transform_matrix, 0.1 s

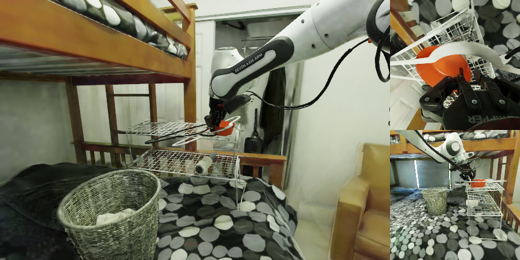R 759 15 386, 39 -18 -90, -23 93 -28, 30. Camera 82 521 556, 84 -50 -21, -51 -86 0
matrix: -0.893 -0.227 0.389 0.759 -0.315 0.932 -0.178 0.015 -0.322 -0.281 -0.904 0.386; gripper: 0.030

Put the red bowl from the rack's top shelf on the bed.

matrix: -0.884 -0.223 0.411 0.761 -0.317 0.932 -0.176 0.014 -0.344 -0.286 -0.894 0.385
